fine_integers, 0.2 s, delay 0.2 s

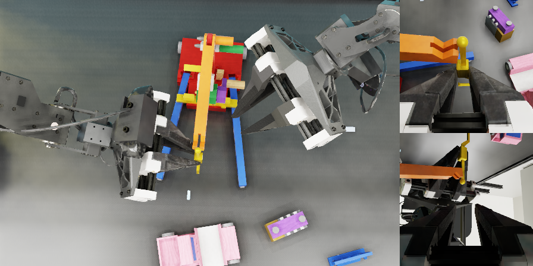R 28 -57 223, -36 65 -67, -88 -48 0, 20. L 0 12 122, -7 -87 -49, -100 8 1, 11. Camera -149 -10 780, 27 2 -96, 3 -100 -1
2754,-5726,22300,-21865,13044,9736,2049,44,1191,12166,15080,-16164,8651,1105

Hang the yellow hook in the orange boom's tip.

2769,-5720,22307,-21859,13042,9712,2072,217,1067,12301,15042,-16154,8672,0
